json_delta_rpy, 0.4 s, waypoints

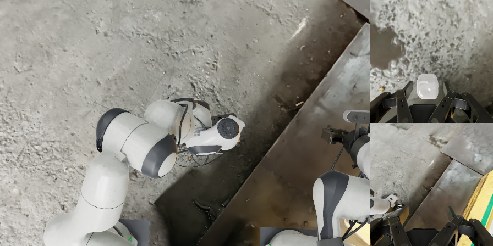R 348 -370 528, 48 -2 -88, 0 -100 2, 87. L 362 -62 20, -1 -1 -100, 23 -97 1, 73. Camera 62 54 1760, 22 1 -98, 5 -100 0

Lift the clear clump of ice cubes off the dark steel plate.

{"right": {"grip": 1.00}, "left": {"position": {"x": 2.5, "y": 0.8, "z": -1.2}, "rotation": {"roll": 0.3, "pitch": -0.6, "yaw": -0.1}}}
